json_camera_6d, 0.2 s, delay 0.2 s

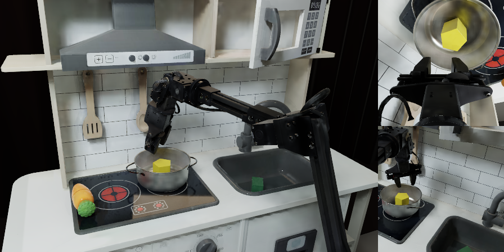R -71 37 720, -27 76 59, -41 47 -79, 35. Camera 385, 3 -93 -37
{"arm": {"position": [-0.071, 0.037, 0.720], "rotation": [0.873, 0.454, -0.181, -0.406, 0.467, -0.786], "gripper": 0.035}}

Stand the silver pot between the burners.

{"arm": {"position": [-0.052, 0.032, 0.740], "rotation": [0.887, 0.443, -0.135, -0.364, 0.487, -0.794], "gripper": 0.028}}
